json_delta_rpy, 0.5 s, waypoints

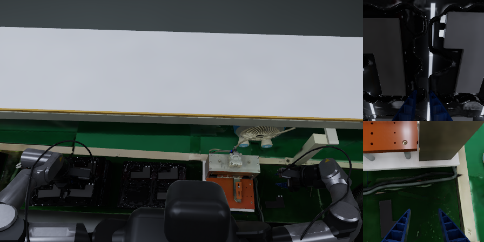R 293 -452 142, 7 49 -87, 100 -5 5, 39. L 232 496 222, -1 0 -100, -100 -3 1, 17. Camera 8 10 1363, 42 1 -91, 5 -100 1

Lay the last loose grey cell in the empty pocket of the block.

{"right": {"position": {"x": -91.4, "y": -25.6, "z": -108.1}, "rotation": {"roll": -0.8, "pitch": 3.0, "yaw": 6.1}}, "left": {"position": {"x": 0.1, "y": -0.2, "z": 0.1}, "rotation": {"roll": 0.0, "pitch": 0.1, "yaw": 0.0}, "grip": 0.00}}
